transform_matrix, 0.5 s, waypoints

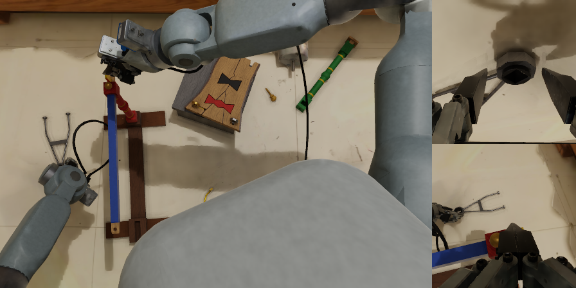R 525 107 364, 35 61 -71, 87 -50 0, 0. L 448 382 27, 40 26 -88, -52 86 2, 55. Camera 93 13 1203, 20 -9 -98, -41 -91 0
right matrix: 0.356 0.865 0.353 0.525 0.611 -0.501 0.613 0.107 0.707 -0.002 -0.707 0.364; gripper: 0.000
left matrix: -0.754 -0.518 0.403 0.448 -0.447 0.855 0.263 0.382 -0.481 0.018 -0.877 0.027; gripper: 0.055

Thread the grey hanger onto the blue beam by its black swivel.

right matrix: 0.359 0.863 0.355 0.525 0.606 -0.505 0.615 0.108 0.710 -0.005 -0.704 0.364
left matrix: -0.755 -0.521 0.397 0.455 -0.452 0.853 0.261 0.388 -0.475 0.018 -0.880 0.017; gripper: 0.049
